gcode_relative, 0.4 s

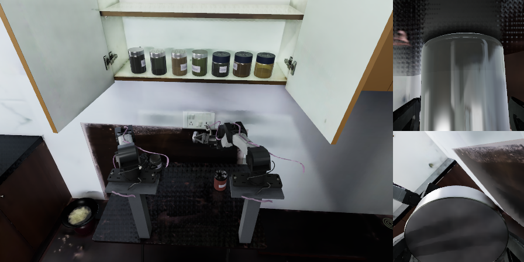R 530 10 236, 21 97 -9, 72 -22 -66, 77. L 462 308 61, 46 -68 -57, 83 55 1, 77. Camera -650 -41 1141, 81 4 -58, 5 -100 0

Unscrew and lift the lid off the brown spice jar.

T1 G91 G1 X0.0 Y0.0 Z0.0 A0.0 B0.0 C0.0 S35.9
T2 G91 G1 X1.9 Y2.0 Z2.7 A-0.2 B-0.2 C0.0 S89.6
